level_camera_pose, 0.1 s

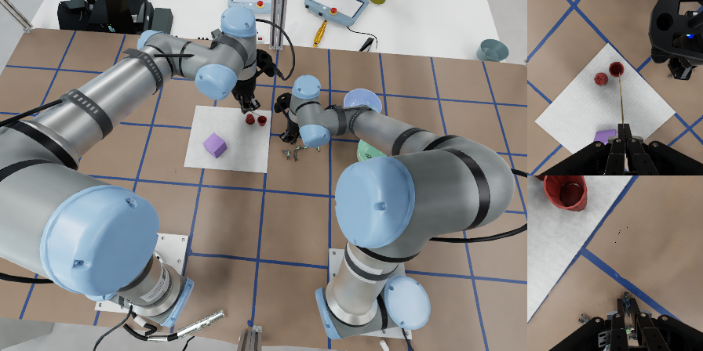R 127 870 460, 0 100 0, 82 0 57, 12. L -53 692 478, -1 100 -1, 65 0 -76, 2. Camera 883, 1 94 33, 100 -1 0
R532717365500600500582500557012 L487673369499600499565500424002

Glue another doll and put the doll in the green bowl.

R532715365499600501582500558000 L487674370499600499565500424000
